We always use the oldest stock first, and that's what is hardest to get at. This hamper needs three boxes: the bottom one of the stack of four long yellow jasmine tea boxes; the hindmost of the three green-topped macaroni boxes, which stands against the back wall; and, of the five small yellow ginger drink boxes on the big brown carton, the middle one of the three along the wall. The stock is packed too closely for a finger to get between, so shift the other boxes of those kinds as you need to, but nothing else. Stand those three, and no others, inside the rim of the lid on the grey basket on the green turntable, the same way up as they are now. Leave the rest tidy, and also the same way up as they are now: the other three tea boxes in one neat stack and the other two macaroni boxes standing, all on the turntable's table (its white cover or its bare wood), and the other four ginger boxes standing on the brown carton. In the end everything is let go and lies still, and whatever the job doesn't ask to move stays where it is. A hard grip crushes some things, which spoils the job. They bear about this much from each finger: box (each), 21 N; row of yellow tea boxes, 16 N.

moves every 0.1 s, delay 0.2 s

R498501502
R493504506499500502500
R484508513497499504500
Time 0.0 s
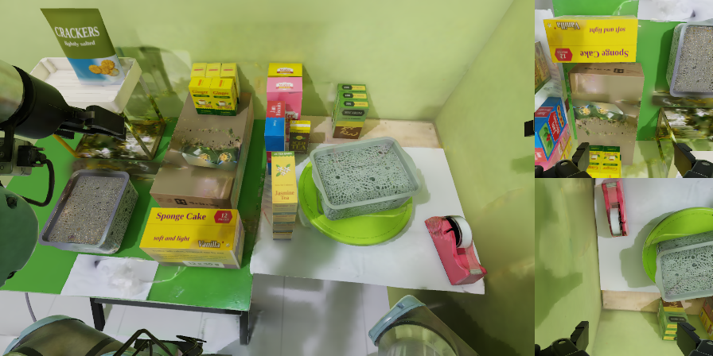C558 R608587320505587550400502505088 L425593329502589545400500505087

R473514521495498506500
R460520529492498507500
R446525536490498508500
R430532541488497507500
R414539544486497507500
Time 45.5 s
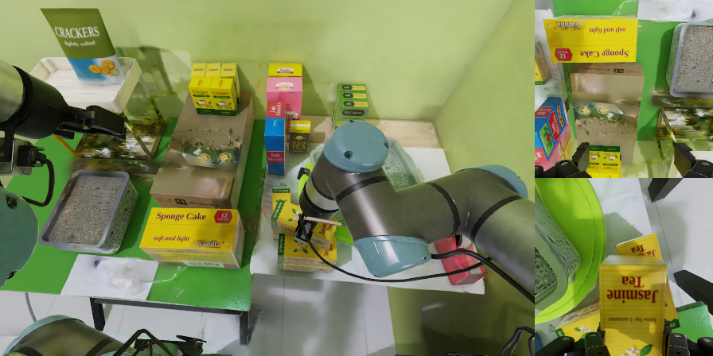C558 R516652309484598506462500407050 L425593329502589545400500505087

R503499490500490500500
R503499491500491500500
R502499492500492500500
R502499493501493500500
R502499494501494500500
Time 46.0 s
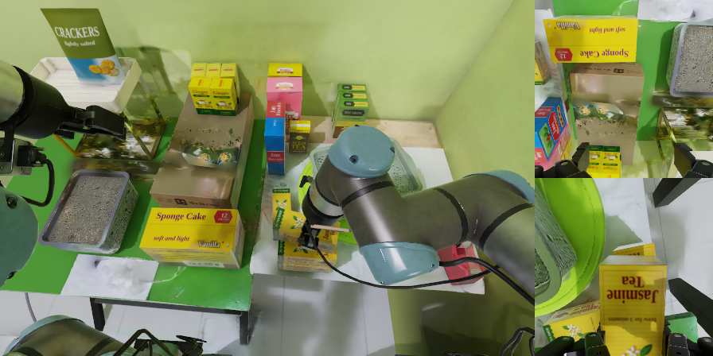C558 R517652306484599504473499404050 L425593329502589545400500505087

R502499494501494501500
R502499495500494501500
R502499495500495501500
R501499496500495500500
R501499496500496500500
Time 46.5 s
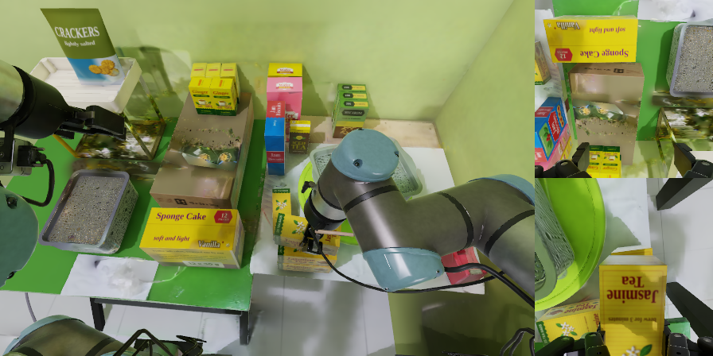C558 R518652304483599503480500402050 L425593329502589545400500505087

R501499497500496500500
R501499497500496500500
R501499496501496500500
R501499496501496500500
R501499496501496500500
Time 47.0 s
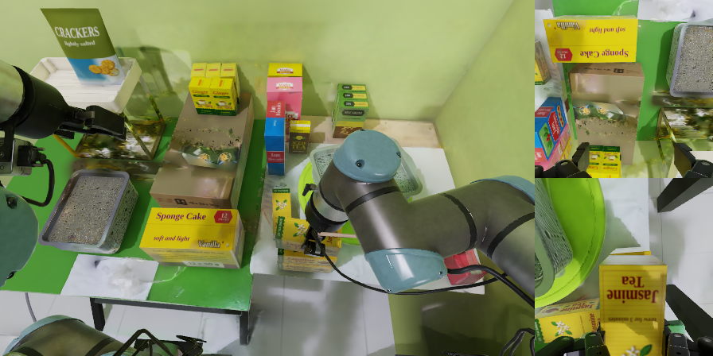C558 R518652302483599502484499401050 L425593329502589545400500505087

R501499496500496500500
R501499496500496500500
R501499497500496500500
R501499498
hold
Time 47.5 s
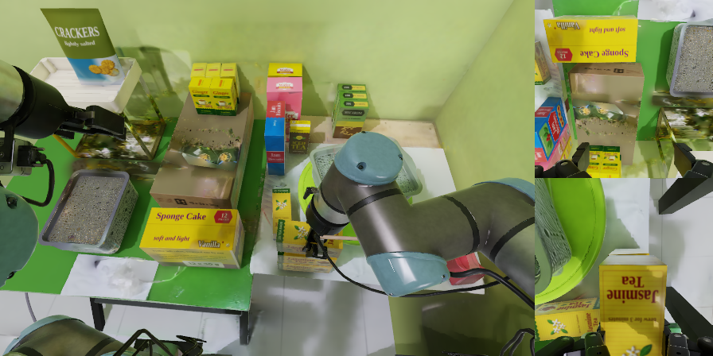C558 R519652301483599502488500401050 L425593329502589545400500505087

hold
hold
hold
hold
R500503501
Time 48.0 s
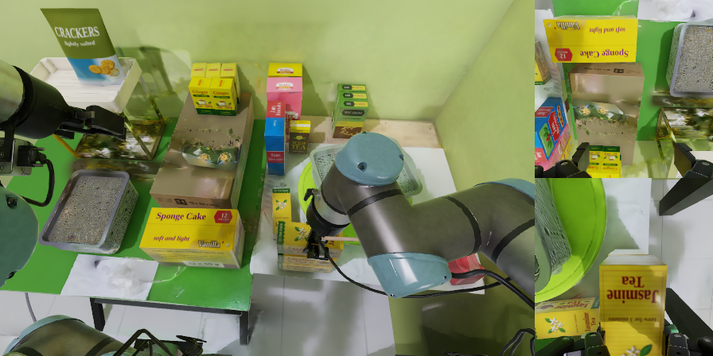C558 R519652301483599501490500400050 L425593329502589545400500505087

R500507501
R500511501
R500514502
R500514502
R500512501
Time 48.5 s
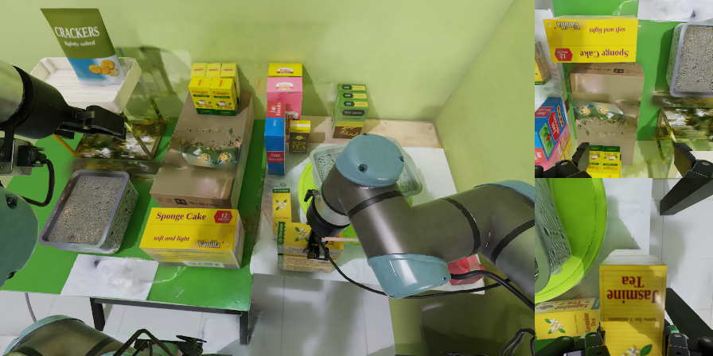C558 R519653301483599501491500400050 L425593329502589545400500505087

R500509501
R500506500
R500505500501501500516
R500504500501501500516
R500503501501501500516
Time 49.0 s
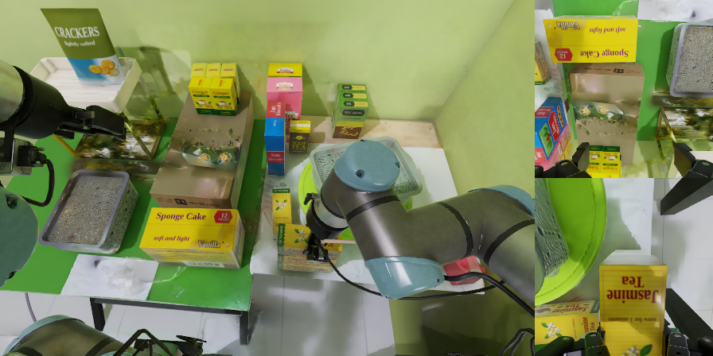C558 R519656301483599501491500400050 L425593329502589545400500505087

R500502501500500500516
R500495501500500500510
R500488500
R500482500
R499477501
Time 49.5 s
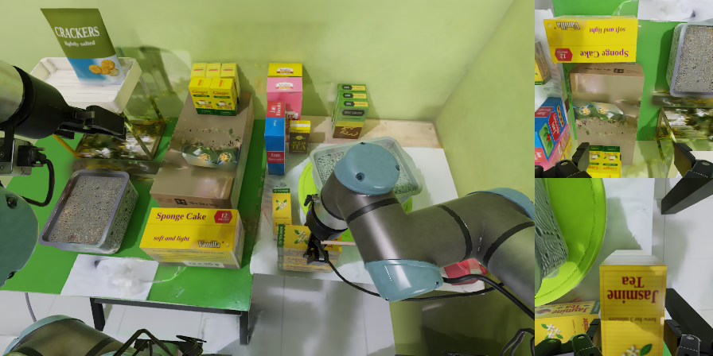C558 R519657301483599502490500400066 L425593329502589545400500505087

R499476501
R499475501
R499478501
R498482506499508499500
R497486512498515498500
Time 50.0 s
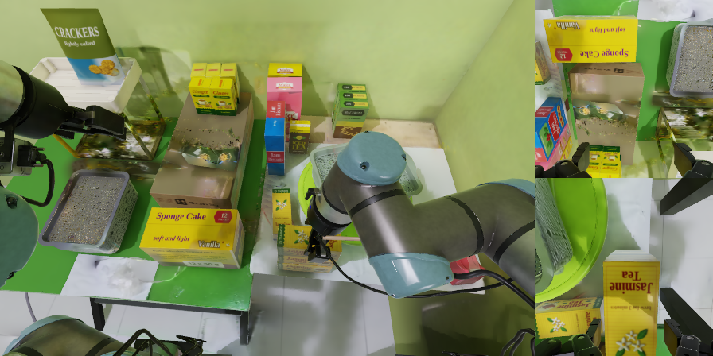C558 R519651301483599502490500400066 L425593329502589545400500505087

R497491511498515498500
R496493515498519497500
R496494517497521496500
R496496515498518496500
R495496518497520496500
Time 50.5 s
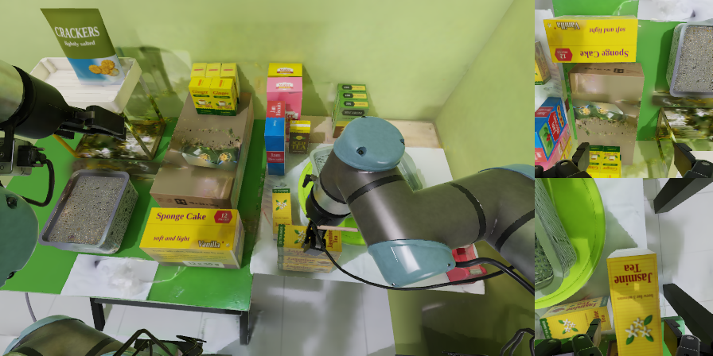C558 R518647304485599502476499403066 L425593329502589545400500505087

R495497519497521496500
R495497518497519496500
R494499519497520496500
R493500520497520496500
R493501520497520496500
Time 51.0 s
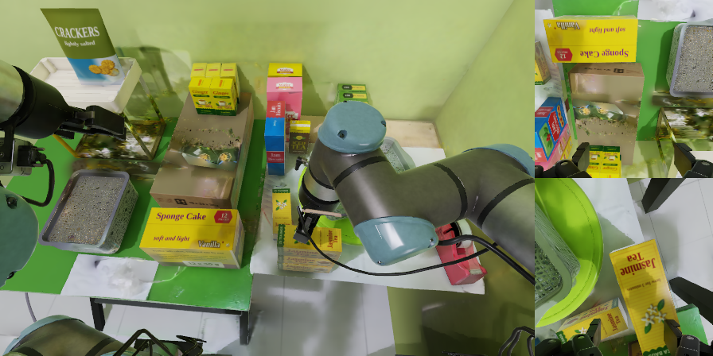C558 R517646309489599502458497409066 L425593329502589545400500505087

R492504521497520497500
R492506521498519497500
R491508521498519497500
R492508518498516497500
R492510518498515497500
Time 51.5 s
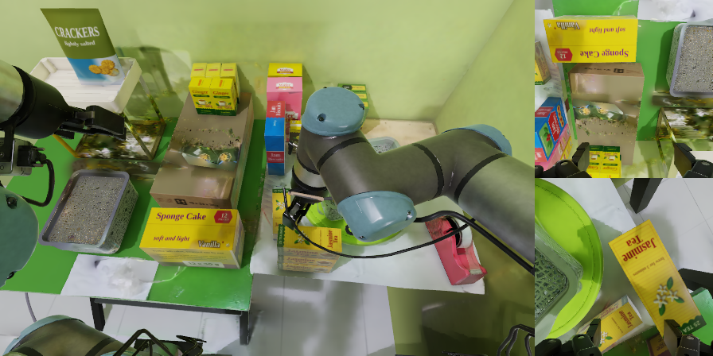C558 R515646314493600501440496420066 L425593329502589545400500505087

R492513517498514497500
R491515517498514497500
R491516517498515497500
R493513514499512498500
R493514513499512498500
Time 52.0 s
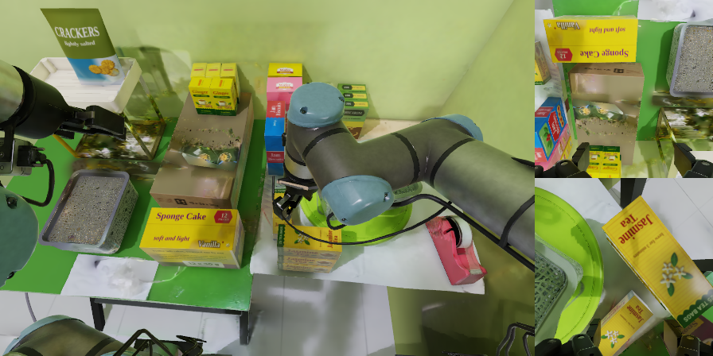C558 R513650319496600499428497431066 L425593329502589545400500505087

R493516512499512498500
R493518512499513498500
R493519512498514497500
R494516510499512498500
R494517510498513497500
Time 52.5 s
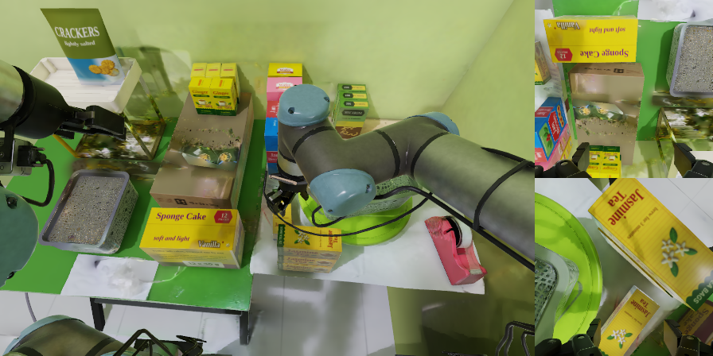C558 R511654323498600498419497441066 L425593329502589545400500505087

R494518510498513497500
R493519511498514497500
R493521511498515497500
R493522511498516497500
R494522510498516497500
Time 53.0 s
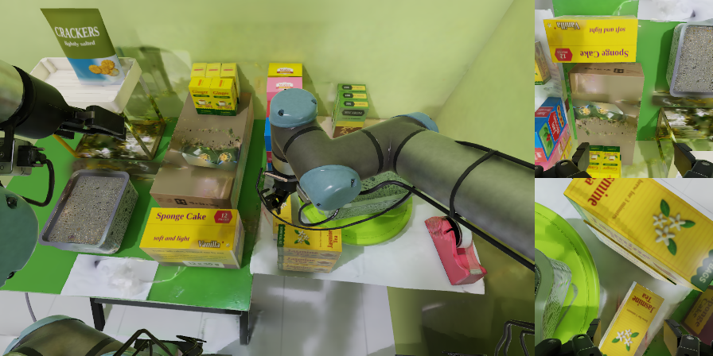C558 R510660326501600496412499453066 L425593329502589545400500505087

R494521510498516497500
R494520509498515497500
R495515507499511498500
R496514506499511498500
R496513506499510498500
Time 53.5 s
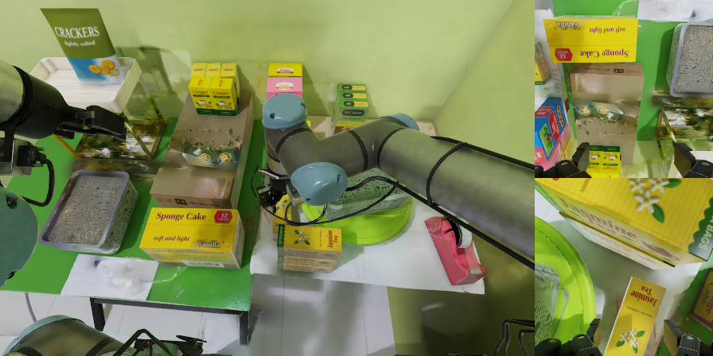C558 R508666328503600493405500468066 L425593329502589545400500505087

R496513506499510498500
R496513506499510498500
R497512505499509498500
R497511505499509499500
R497510505499508499500
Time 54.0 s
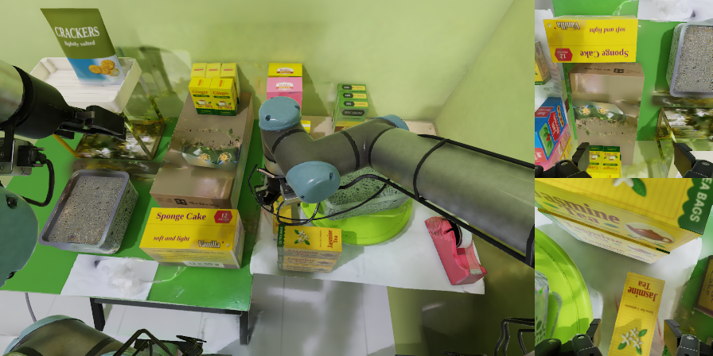C558 R507670330504600491402502478066 L425593329502589545400500505087

R497509504499507499500
R497508504500507499500
R498508504500506499500
R498507504500506499500
R498506503500505499500
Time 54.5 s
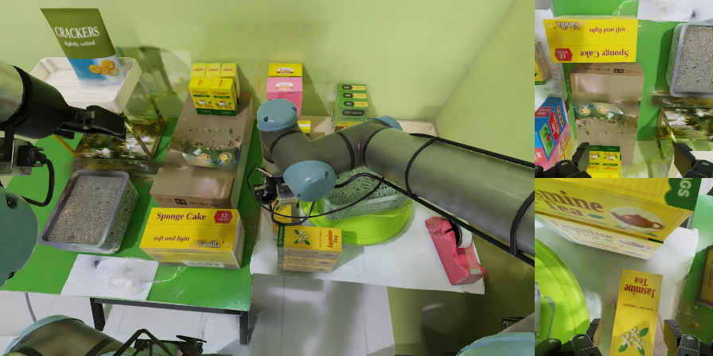C558 R506673331504599490401503486066 L425593329502589545400500505087

R498506503499505499500
R498505503499504499500
R498505503499504499500
R498505502499504499500
R498504502500504499500
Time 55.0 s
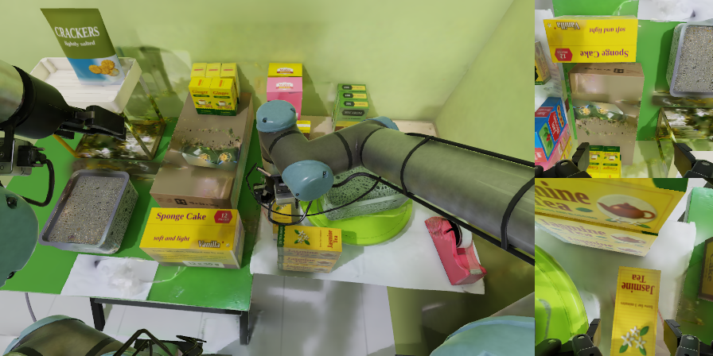C558 R506675332505599489400504491066 L425593329502589545400500505087

R498504502500503499500
R498504502500503499500
R498504502500503499500
R498504503500503499500
R498504503500503499500
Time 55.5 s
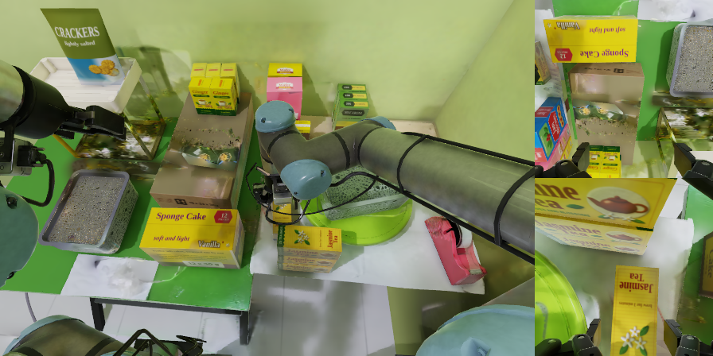C558 R506676332505599488400505495066 L425593329502589545400500505087

R498504503500504500500
R499504502
R499503502
R499502501
R499502501
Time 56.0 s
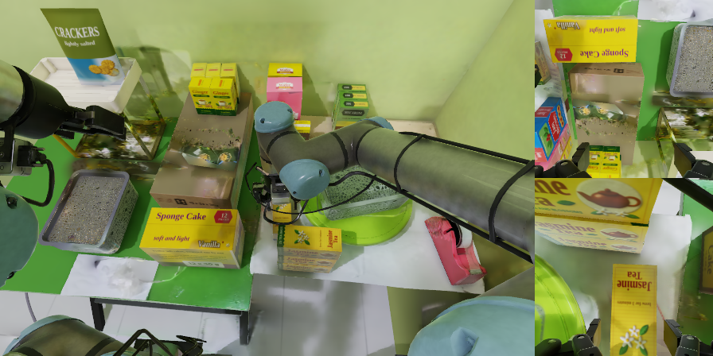C558 R506677332505599488400505498066 L425593329502589545400500505087

hold
hold
hold
hold
hold
hold
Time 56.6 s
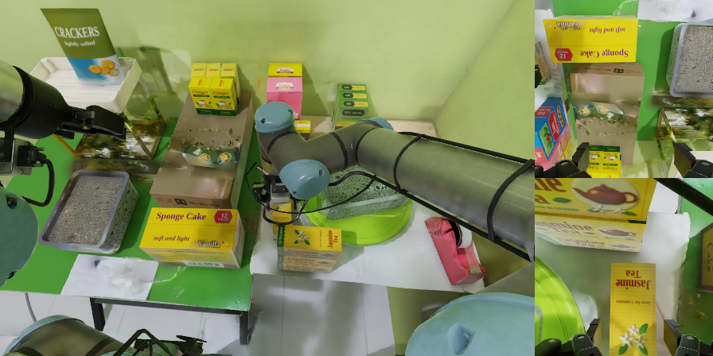C558 R505677333505599488400505499066 L425593329502589545400500505087

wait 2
R500504499
R499508497
R499512497
R500516496
R500517497
R501518498
R501518498
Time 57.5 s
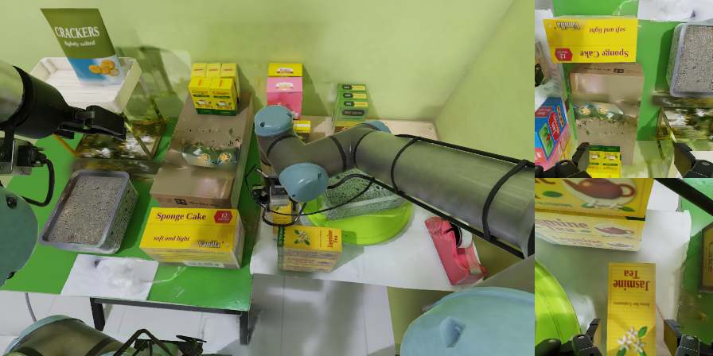C558 R505680332505599488400505499066 L425593329502589545400500505087

R501519499
R501516499
R501513499
R501510499
R501507499
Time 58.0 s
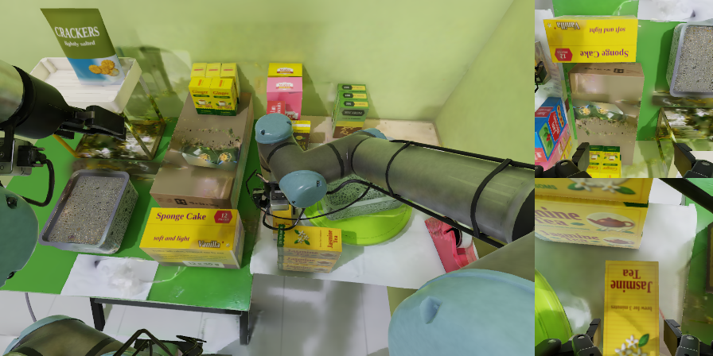C558 R505685332505599488400505499066 L425593329502589545400500505087

R501505499499500499486
R501503499499500499486
R501502499499500499486
hold
R500500499500500500492
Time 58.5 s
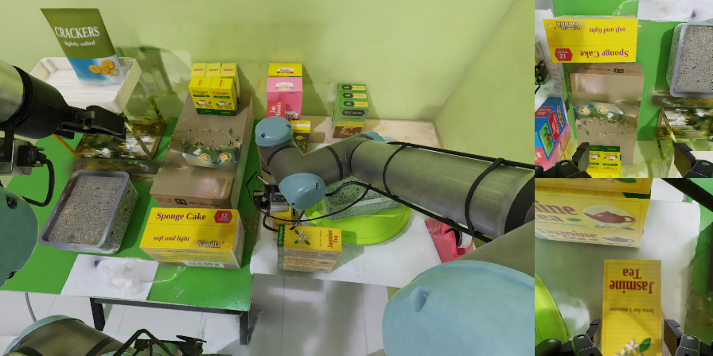C558 R505687332505599488400505499063 L425593329502589545400500505087

hold
hold
hold
hold
hold
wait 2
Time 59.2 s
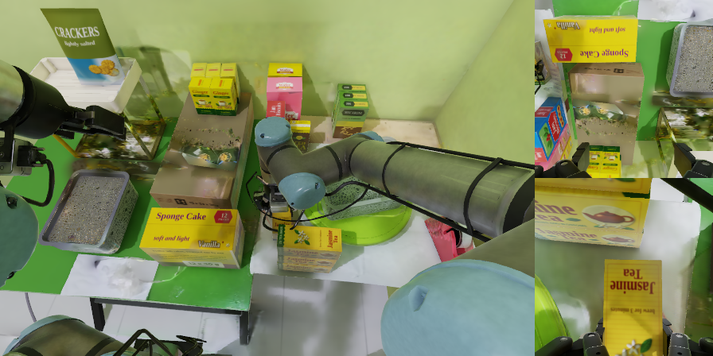C558 R505687332505599488400505499053 L425593329502589545400500505087

R500494500
R500488501
R500482501
R500481502
R500479502500498500500
R500478502500496500500
R500476502500494500500
R500475502500493500500
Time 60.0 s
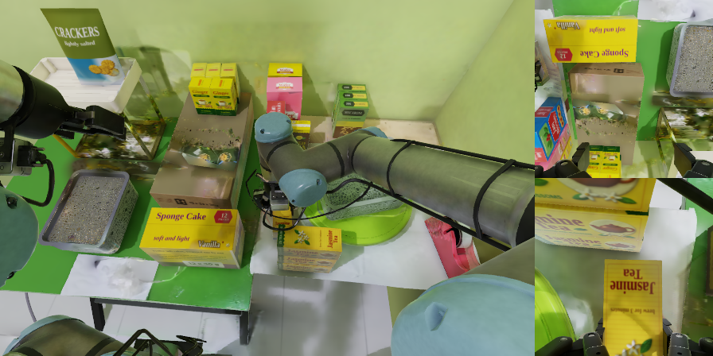C558 R505683331505599487400505499053 L425593329502589545400500505087

R499474502500492500500
R499474502500491500500
R499474502500491500500
R500475502500492500500
R500475502500492500500
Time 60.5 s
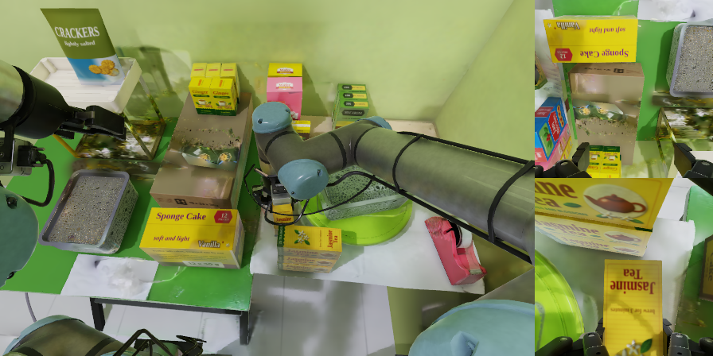C558 R505676331506599487401505491053 L425593329502589545400500505087

R500475502500492500500
R500475502501492501500
R500474502501491501500
R500474502501491501500
R500474502500491500500
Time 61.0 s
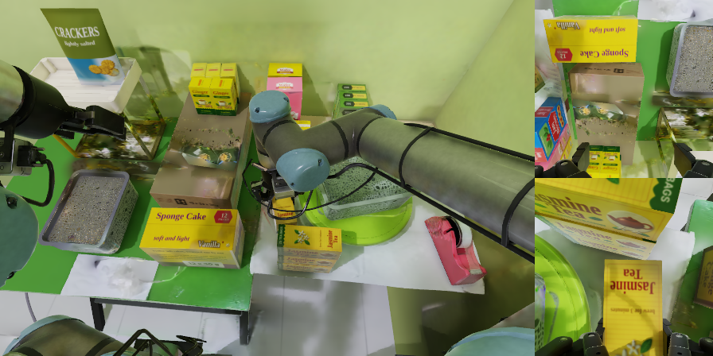C558 R505669332507599488402505483053 L425593329502589545400500505087

R500473502500491500500
R500475502500492500500
R500475501500492500500
R500475501500492500500
R500475501500492500500
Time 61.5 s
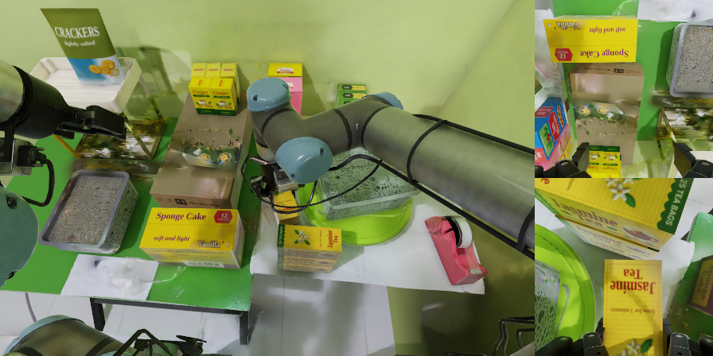C558 R505661332508599488404504474053 L425593329502589545400500505087

R499474502500491500500
R499474502500491500500
R499473502500491500500
R500473502500491500500
R500475502500492500500
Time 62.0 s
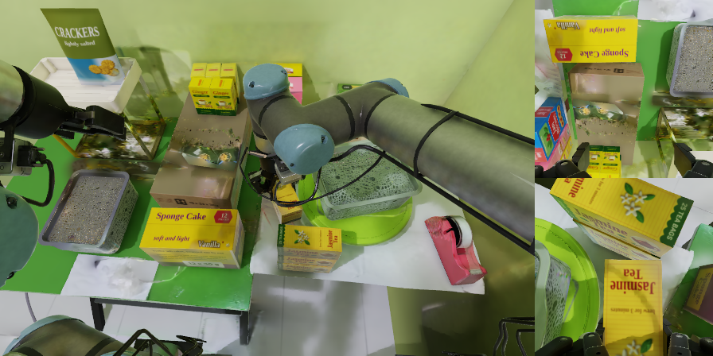C558 R505654332509599489406504466053 L425593329502589545400500505087

R500475501500492500500
R500475501500492500500
R500475501500492500500
R500474502500492501500
R500474502500491501500
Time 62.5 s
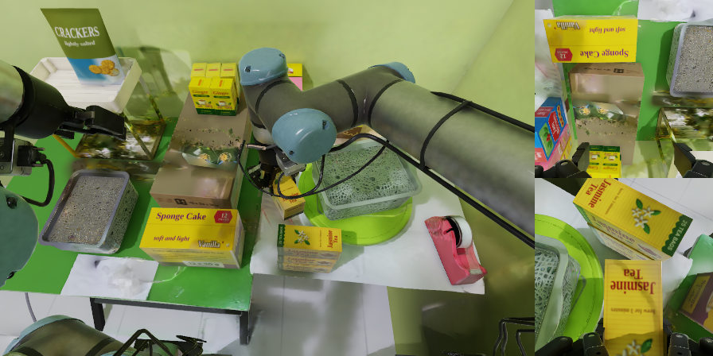C558 R505647332510599489410504457053 L425593329502589545400500505087

R500474502500491501500
R500473502500491500500
R500475501501492500500
R500481501501494500500
R500487501501496500500
